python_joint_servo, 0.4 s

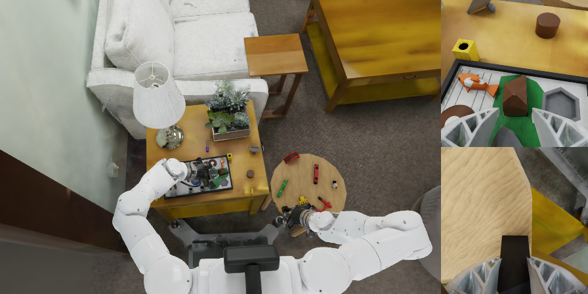R joints -11 -18 -58 -106 -114 5 11, 280 -266 33, 40 30 -86, -62 79 -1, 24. L joints 24 -56 27 -56 -62 -9 -33, 487 58 52, 18 -68 -71, -97 -26 0, 30. Camera 17 59 1433, 40 -2 -92, -7 -100 -1
right.servo_j([-0.195, -0.320, -1.006, -1.854, -1.995, 0.089, 0.199])
right.gripper.move(0.024)
left.servo_j([0.419, -0.976, 0.469, -0.981, -1.076, -0.166, -0.577])
left.gripper.move(0.030)

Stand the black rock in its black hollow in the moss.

right.servo_j([-0.154, -0.270, -1.009, -1.898, -2.020, 0.053, 0.187])
right.gripper.move(0.013)
